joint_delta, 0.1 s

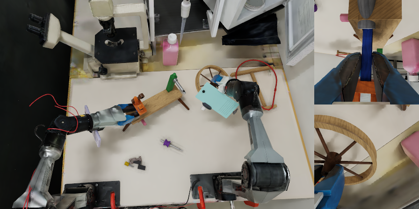R joints -5 89 -67 7 47 -14, 426 -305 111, 44 7 -90, 53 79 32, 23. L joints 0 77 -48 -53 54 47, 307 49 157, 30 -71 -64, 91 42 -5, 16. Camera 46 -24 984, 32 -1 -95, -7 -100 -1

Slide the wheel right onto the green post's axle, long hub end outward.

R443390575613539628477 L500500500500500500484
